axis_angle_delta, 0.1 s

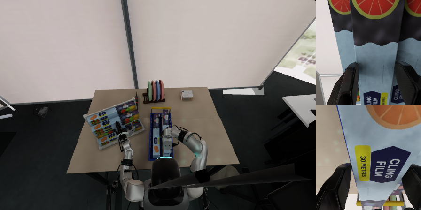R 332 -34 151, 36 -3 -93, 3 100 -2, 55. L 414 298 171, 90 44 -1, -2 1 -100, 39. Camera -87 48 1020, 62 -3 -79, -3 -100 2

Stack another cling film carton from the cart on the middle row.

right position: 0.0 0.0 0.0; gripper: 2.7
left position: 0.0 0.0 -0.1; rotation: -0.99 -0.06 -0.11 0.4; gripper: 6.2
